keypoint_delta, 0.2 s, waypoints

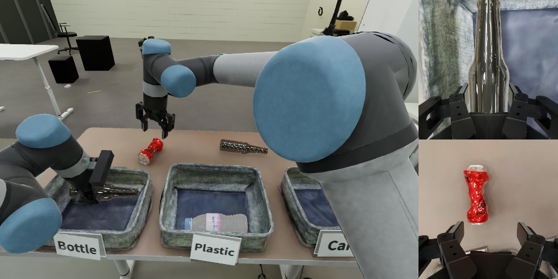R -184 408 638, -15 99 6, 92 16 -36, 70. L -323 501 444, 0 95 31, -1 31 -95, 49. Camera 552, 1 56 83, 100 -2 0

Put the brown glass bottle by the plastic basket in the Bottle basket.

R471544510492498500501502500 L497513501500488537499513461
